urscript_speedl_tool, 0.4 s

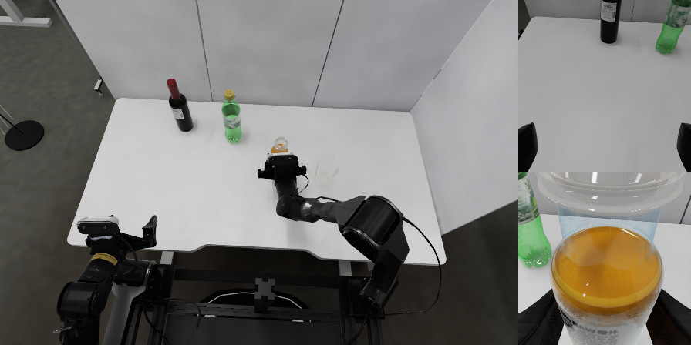R 73 804 474, -11 36 92, 99 3 11, 53. L -298 701 229, 4 53 85, 100 -5 -2, 99. Camera 940, 1 89 46, 100 -2 0

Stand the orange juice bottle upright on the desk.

speedl(in_tool([-0.043, 0.051, 0.057, -0.29, 0.00, 0.11]), a=5) # right
rq_move(129) # right
speedl(in_tool([0.000, 0.000, 0.000, 0.00, 0.00, 0.00]), a=5) # left
rq_move(0) # left
